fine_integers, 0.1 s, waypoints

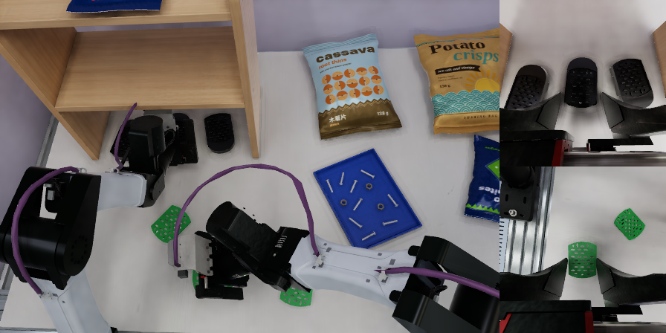R 166 129 57, -6 74 -67, 99 12 4, 60. L 481 251 21, 86 1 -52, 1 -100 0, 83. Camera -14 -12 852, 46 9 -88, 4 -100 -8
16603,12898,5692,-15964,-18303,-7564,5985,48141,25115,2054,-27314,-147,-15380,8314

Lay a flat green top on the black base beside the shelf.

17386,11923,5856,-15996,-18289,-7459,1912,48144,25143,2078,-27276,-149,-15424,4278
